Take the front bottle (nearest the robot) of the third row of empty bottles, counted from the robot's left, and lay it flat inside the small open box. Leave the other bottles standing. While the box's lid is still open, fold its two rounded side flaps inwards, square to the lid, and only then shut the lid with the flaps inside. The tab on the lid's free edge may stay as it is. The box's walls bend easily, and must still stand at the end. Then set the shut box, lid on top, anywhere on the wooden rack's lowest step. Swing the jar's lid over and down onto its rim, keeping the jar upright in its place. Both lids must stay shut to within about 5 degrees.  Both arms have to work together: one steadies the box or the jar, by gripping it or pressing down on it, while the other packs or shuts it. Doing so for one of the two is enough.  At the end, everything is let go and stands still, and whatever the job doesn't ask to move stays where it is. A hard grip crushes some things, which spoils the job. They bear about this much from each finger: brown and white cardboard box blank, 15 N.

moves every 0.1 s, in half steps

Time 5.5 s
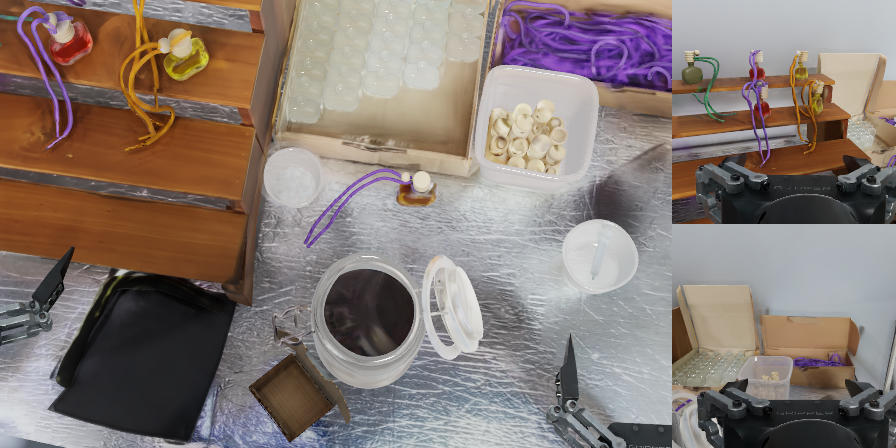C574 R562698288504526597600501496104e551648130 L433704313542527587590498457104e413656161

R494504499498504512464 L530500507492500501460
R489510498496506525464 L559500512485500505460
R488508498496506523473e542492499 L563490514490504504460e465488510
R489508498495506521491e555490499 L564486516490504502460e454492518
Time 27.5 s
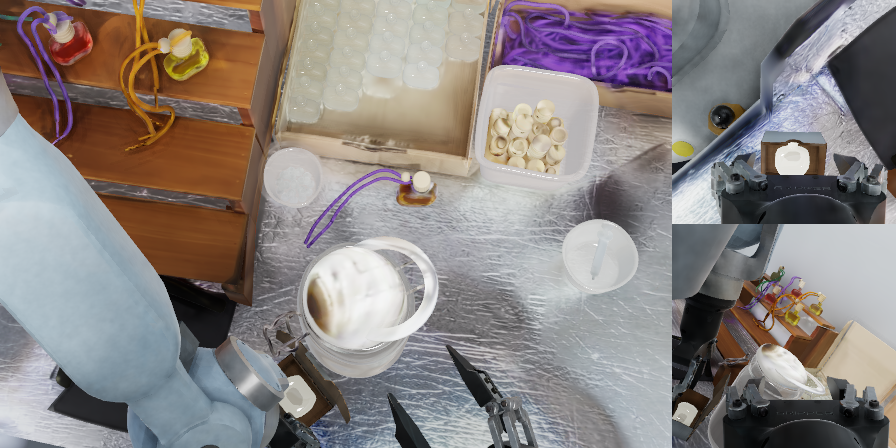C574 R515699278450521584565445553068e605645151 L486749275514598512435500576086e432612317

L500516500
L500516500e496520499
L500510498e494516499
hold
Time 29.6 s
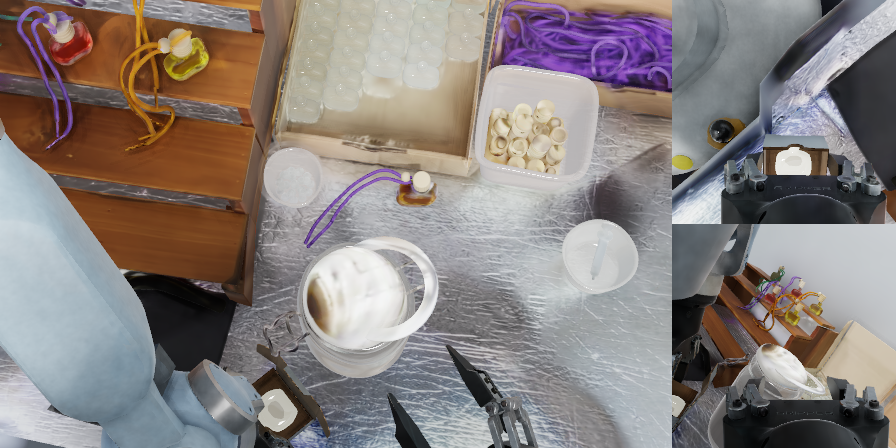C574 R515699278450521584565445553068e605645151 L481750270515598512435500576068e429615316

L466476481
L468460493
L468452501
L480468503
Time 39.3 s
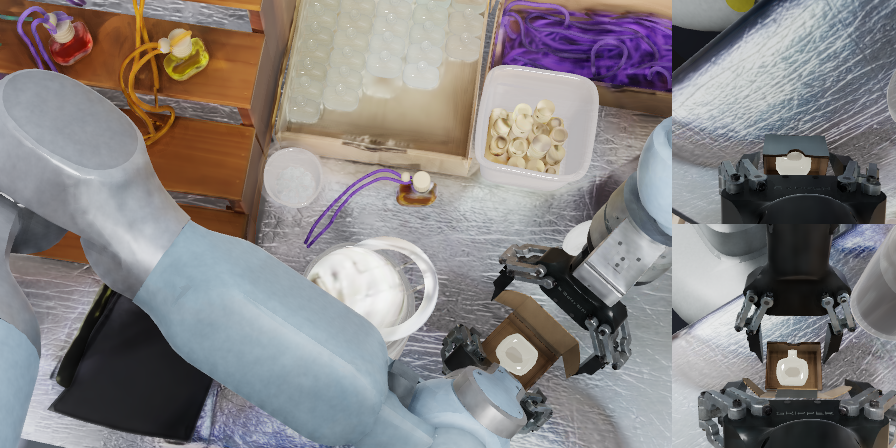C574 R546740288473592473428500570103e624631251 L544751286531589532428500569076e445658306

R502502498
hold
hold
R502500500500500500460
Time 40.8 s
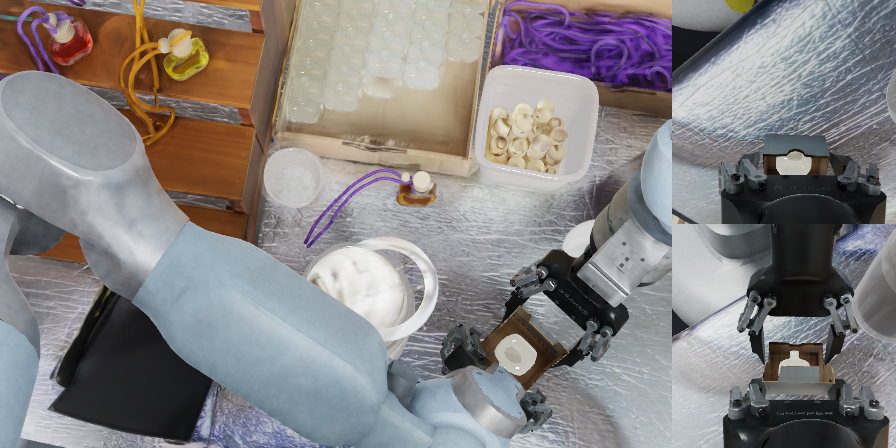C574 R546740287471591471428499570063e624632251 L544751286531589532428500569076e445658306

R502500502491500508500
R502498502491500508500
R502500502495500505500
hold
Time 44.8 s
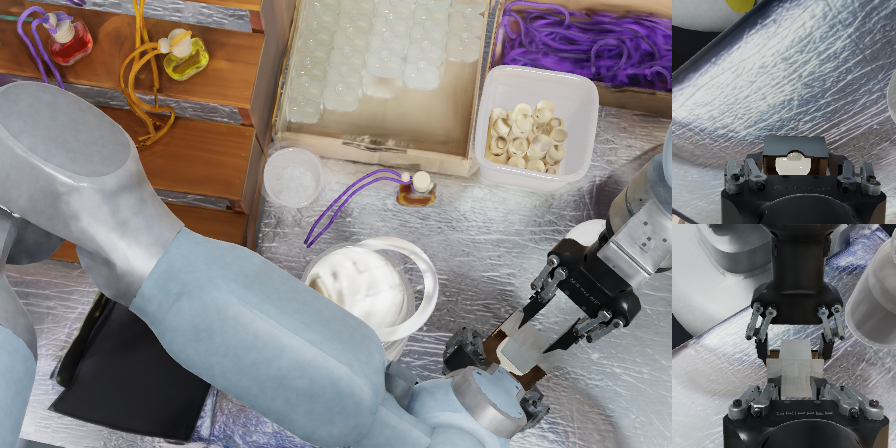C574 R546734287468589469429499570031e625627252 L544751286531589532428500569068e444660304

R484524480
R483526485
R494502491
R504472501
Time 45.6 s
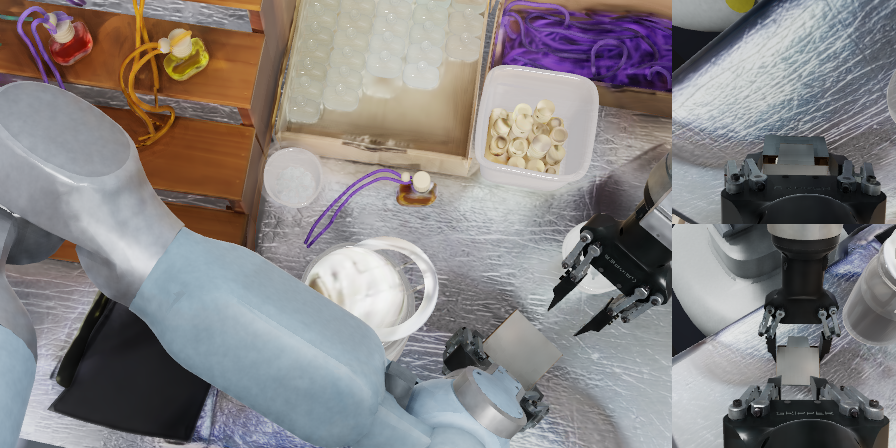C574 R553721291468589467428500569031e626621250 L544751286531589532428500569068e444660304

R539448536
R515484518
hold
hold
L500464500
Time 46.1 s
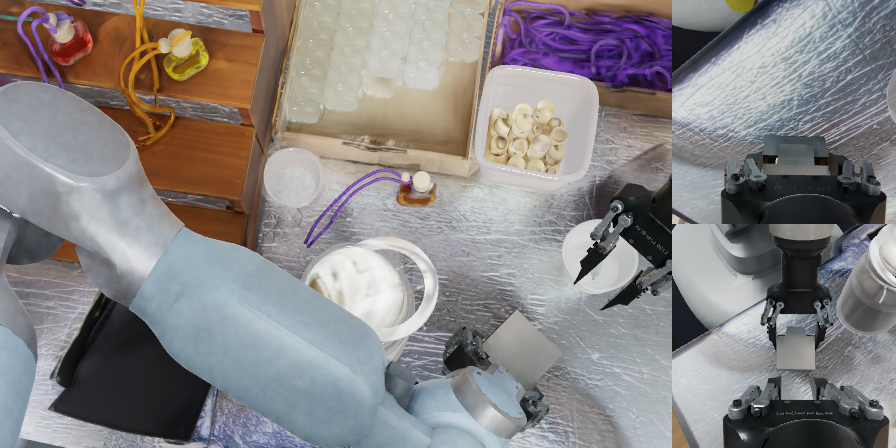C574 R556716295468589469429499570031e627619249 L544751286531589532428500569068e444660304

L500428500
L508394501500500498500
L508384501498500500500
L509378503498502500500
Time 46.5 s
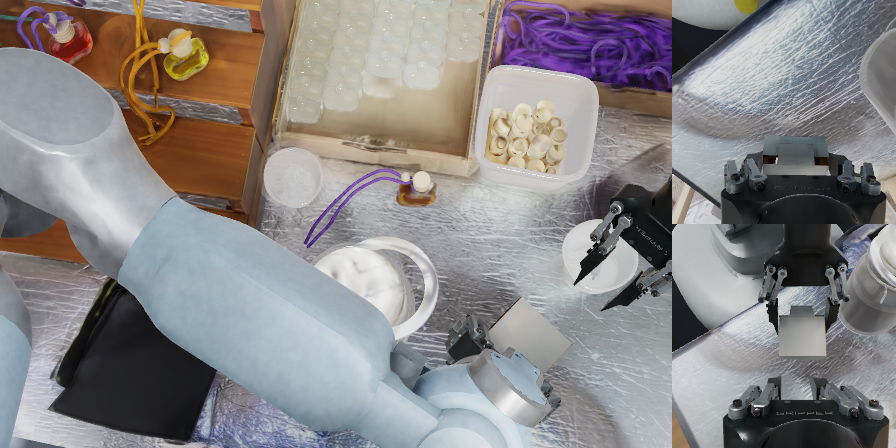C574 R556716295468589468428499570031e627619249 L543731286528591531427499568068e444653308

L511378502498502500500
L499384508
L492390515498502498500e498400535
L469404530496496503500e473386535
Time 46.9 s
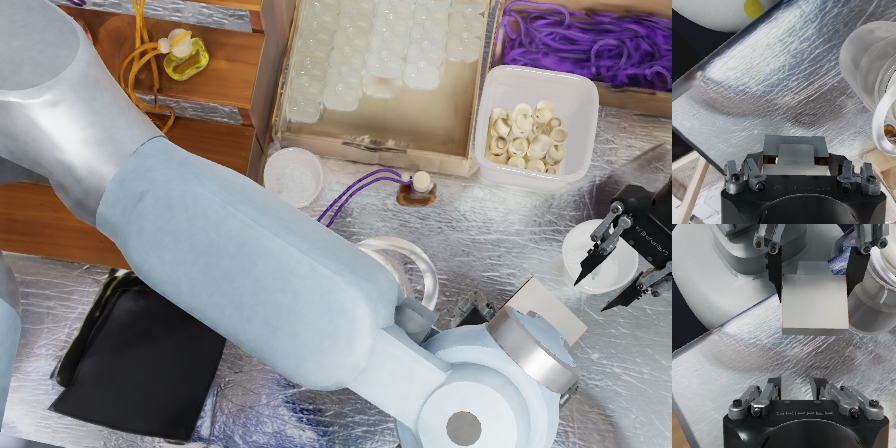C574 R556717295468589468428499570031e627619249 L540710287526592528427500569068e443640314

L454410550500492502500
L445436546498492502500
L446456538498494500500e432426503
L446466531498494500500e435420501
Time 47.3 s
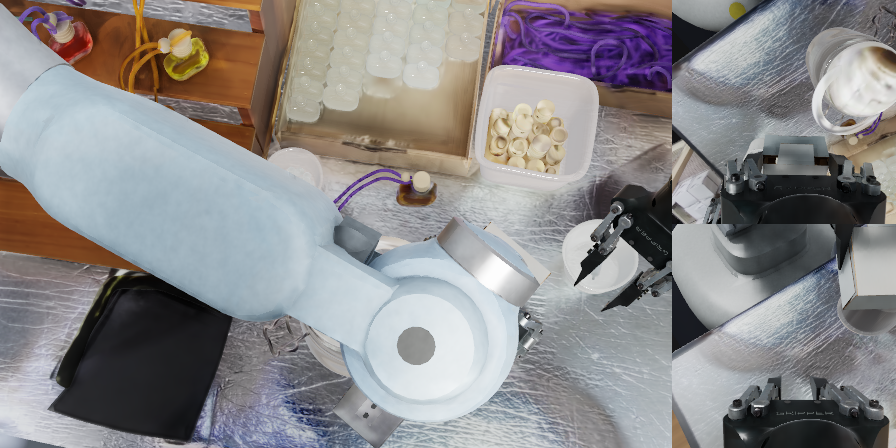C574 R556717295468589468428499570031e627619249 L529699296523593527424500564068e431625316

L439474533500492502500
L436484527500492502500
L435490521500490500500e428452482
L434492519500490498500e427446476
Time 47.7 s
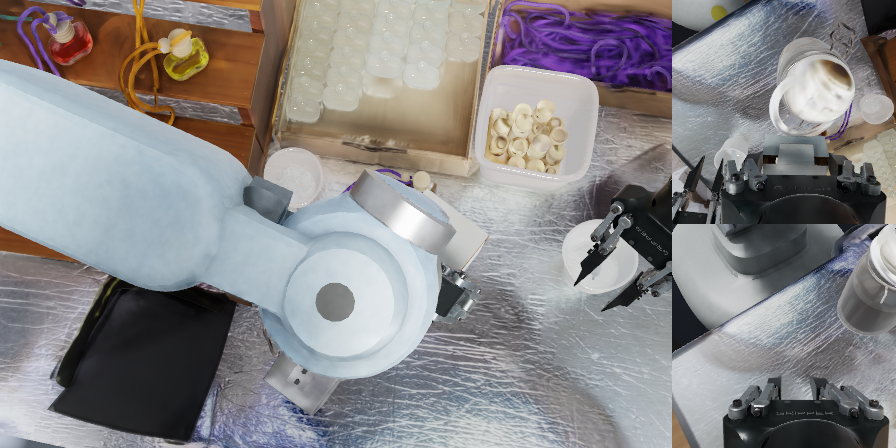C574 R556717295468589468428499570031e627619249 L518696301521594528420500560068e419617313

L428496520502490500500
L428500518500490500500
L457500507e458464479
L457498511500494500500e459458474
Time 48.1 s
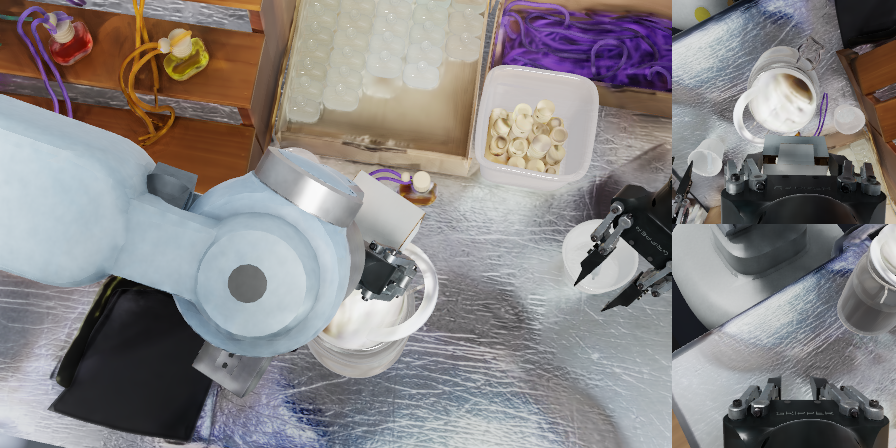C574 R556717295468589468428499570031e627619249 L504696305519594530416500554068e403610306

L440498516502490502500
L428500518500488500500
L457500507
L457504509500494500500
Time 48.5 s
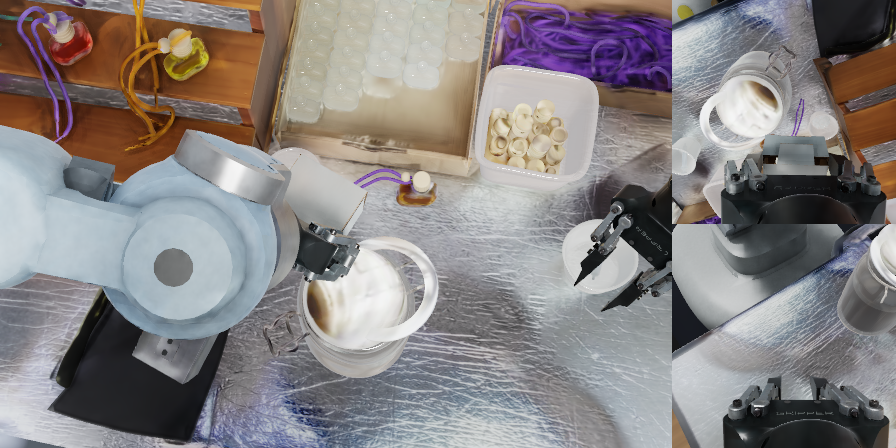C574 R556717295468589468428499570031e627619249 L492696308517594531412500548068e391608298

L443510512500492500500e448488454
L431512514500488500500e437490442
L433520511502486500500
L436528507502484500500
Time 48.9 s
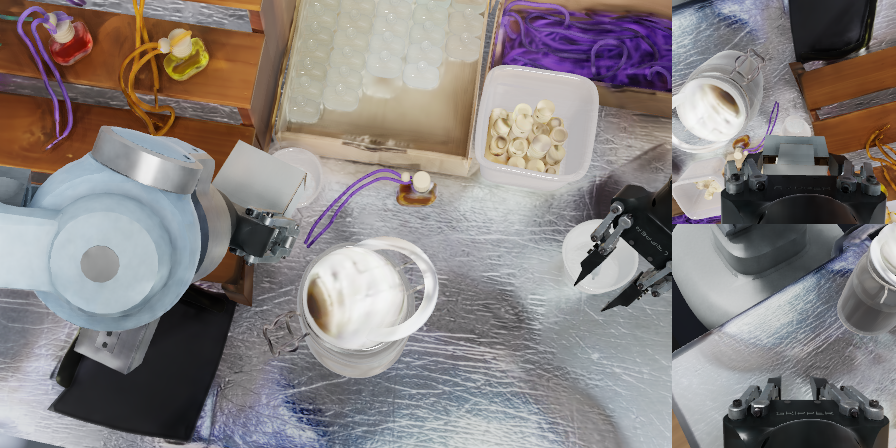C574 R556717295468589468428499570031e627619249 L479698312514593534409499540068e380608288

L439534500500482500500
L445540499500482498500
L445548497500482498500
L442552494500480498500
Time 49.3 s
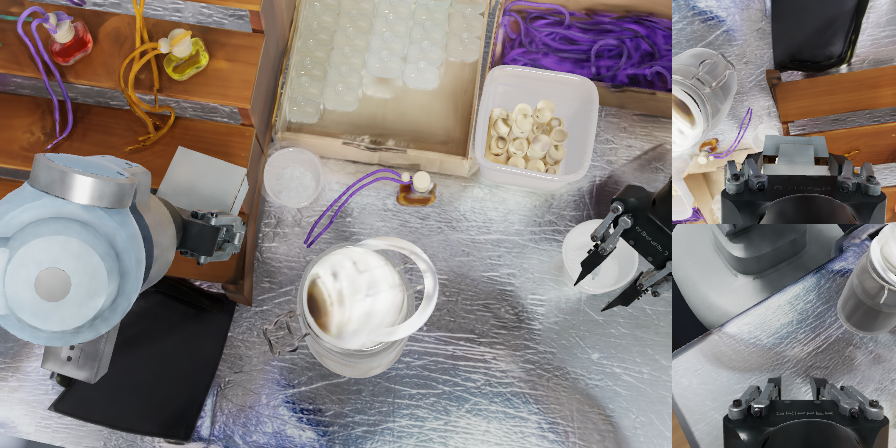C574 R556717295468589468428499570031e627619249 L467706313510592538404499528068e373612278

L466534492500488498500
L472538491500488500500
L465548498502486500500
L454562492500482498500
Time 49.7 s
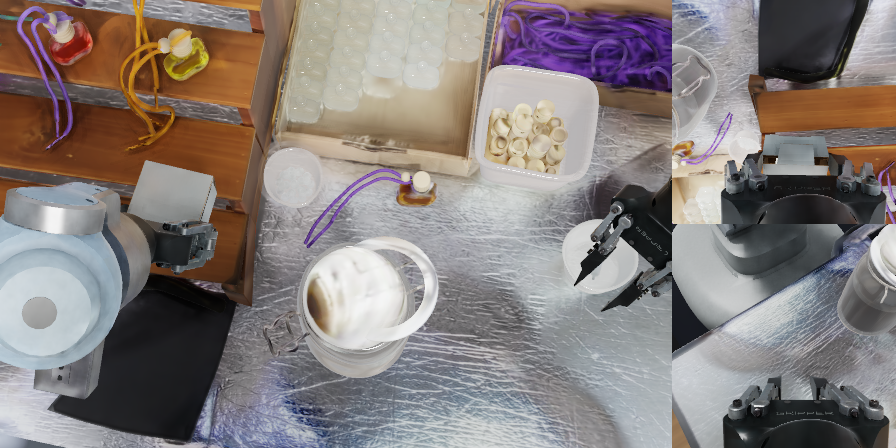C574 R556717295468589468428499570031e627619249 L461713313508591540402499520068e370614274

L464568494502486498500
L476570492504494499500
L484562491504496499500e502530502
L488550490e502526502
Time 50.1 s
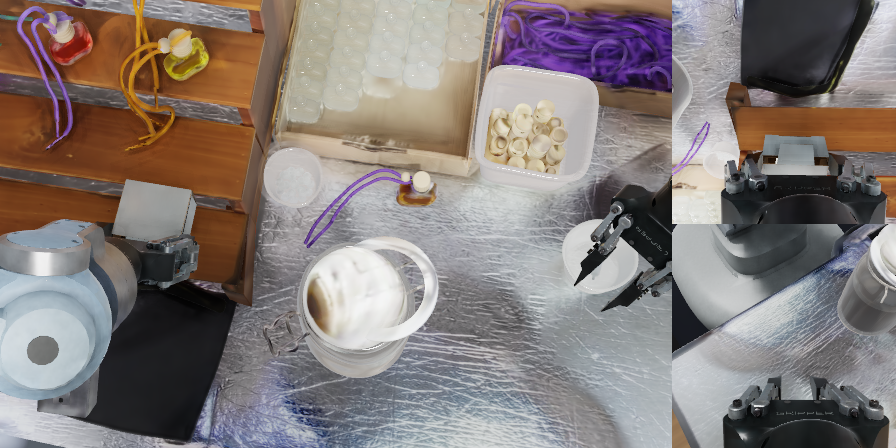C574 R556717295468589468428499570031e627619249 L455726313506590544401500513068e369619272

L495540495
L498532502
L502528500
L502522500502500500500
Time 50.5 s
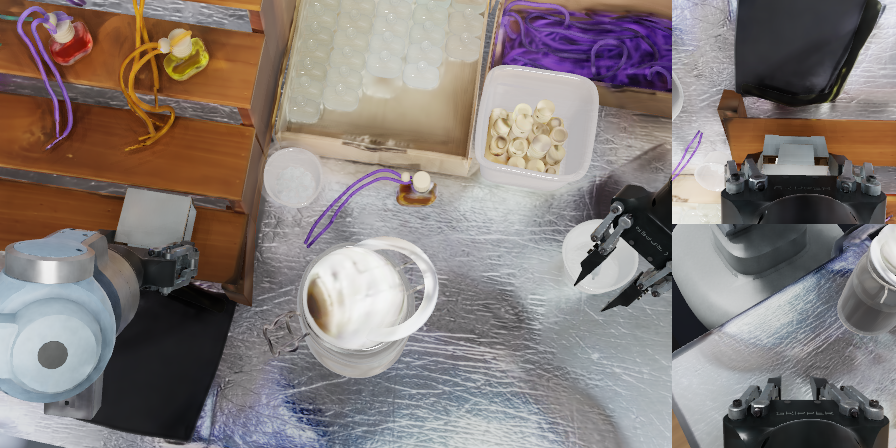C574 R556717295468589468428499570031e627619249 L454731313505590544401500513068e370621273

L502518500
L502516498
L502514500
L502516500
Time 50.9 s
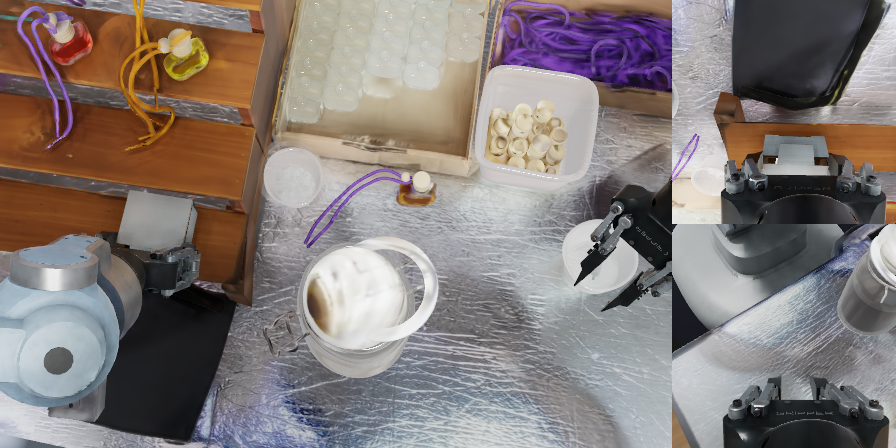C574 R556717295468589468428499570031e627619249 L454735314505589545401500512068e371622275

L504516497
L504510497
L504504497
L502504498
L502504498
L502504498
L502502498
L502502498
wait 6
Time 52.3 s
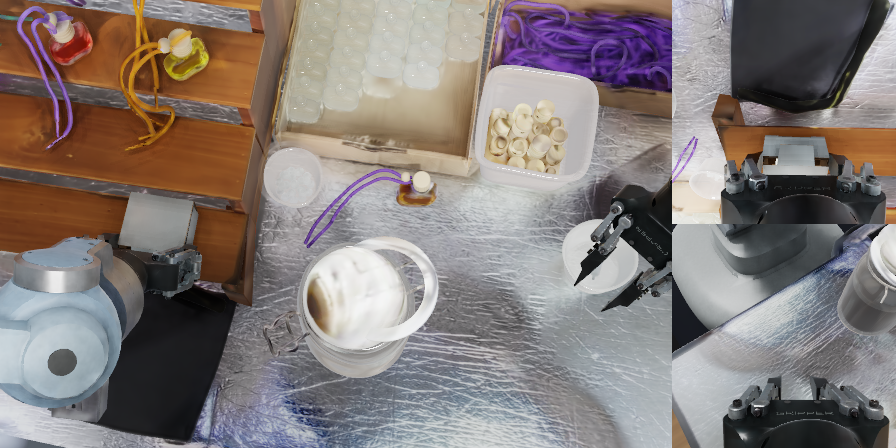C574 R556717295468589468428499570031e627619249 L454736314505589545401500512068e371623275

L502502498498500500520
L502502498498500500520
L500498502500500500515
L498498502502500500505
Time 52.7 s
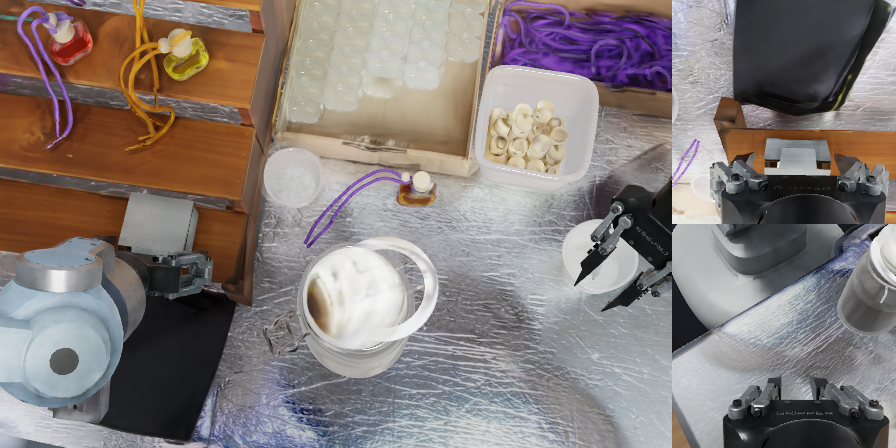C574 R556717295468589468428499570031e627619249 L455736313506589545401500513087e372623276

hold
hold
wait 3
L500474502
L500448502
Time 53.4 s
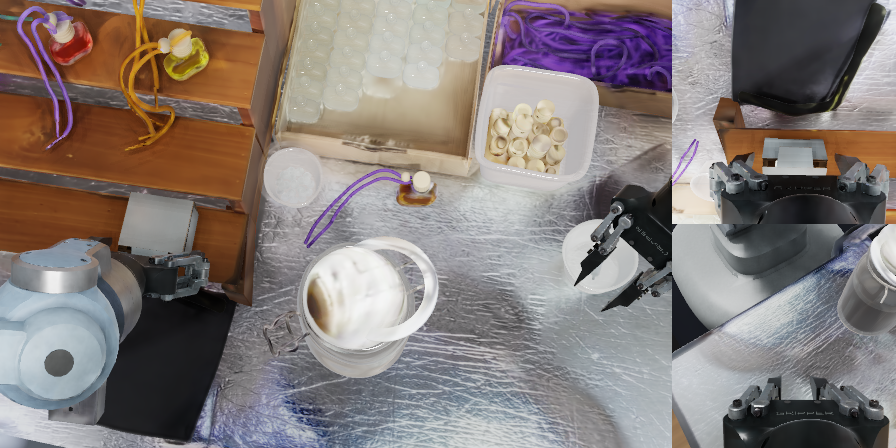C574 R556717295468589468428499570031e627619249 L454734312505590544401500512088e370622273

L499430506502502500500
L495428507502506500500
L472422513502518500500
L454416518502528500500
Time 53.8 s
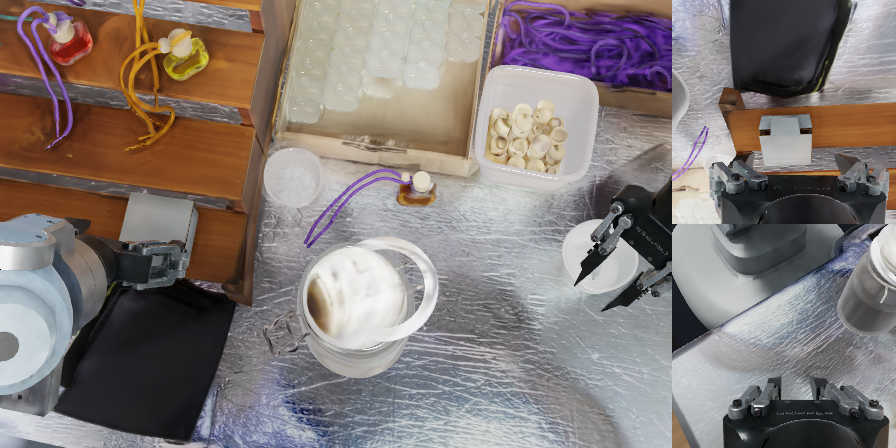C574 R556717295468589468428499570031e627619249 L450720313510590542403500523088e364616260

L465444518504514499500
L490476514
L505494503
L501496504
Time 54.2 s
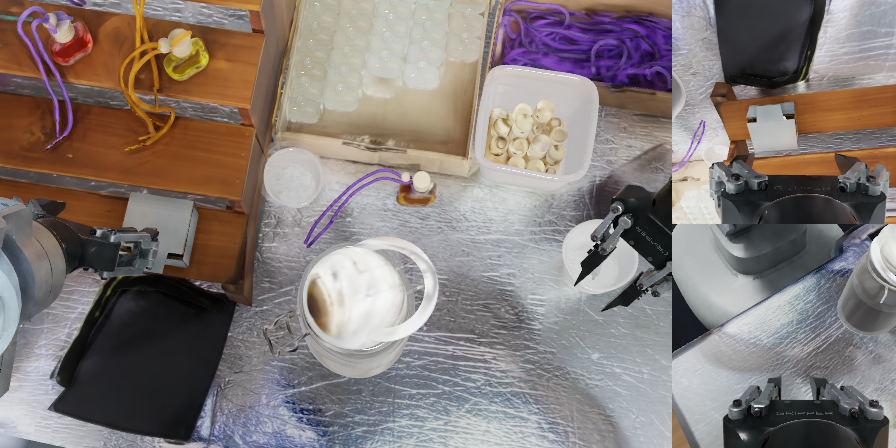C574 R556717295468589468428499570031e627619249 L447716314511590543403500526088e360614249

L501496504
L501498504
hold
hold
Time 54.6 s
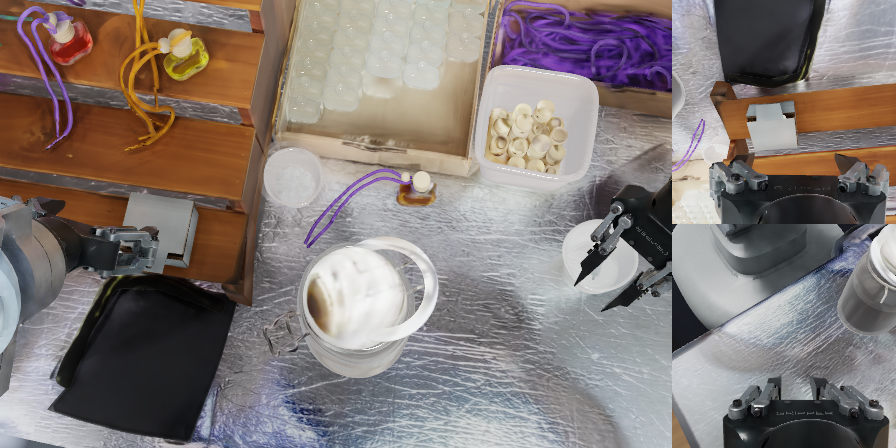C574 R556717295468589468428499570031e627619249 L447715314511589543403500526088e360614249

hold
hold
hold
hold
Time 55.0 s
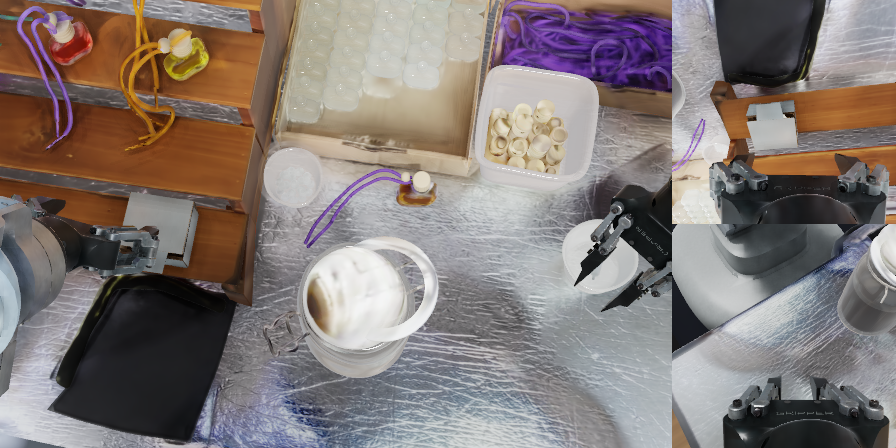C574 R556717295468589468428499570031e627619249 L447715314511589543403500526088e360614249

hold
hold
hold
hold
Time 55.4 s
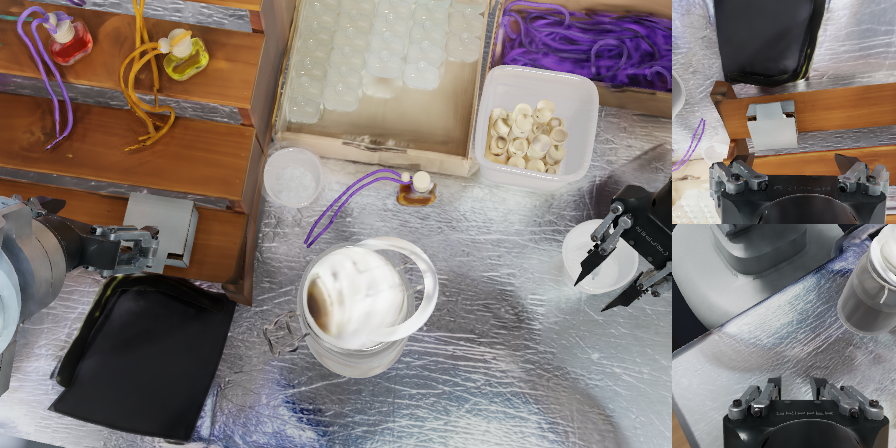C574 R556717295468589468428499570031e627619249 L447715315511589543403500526088e360614249

done
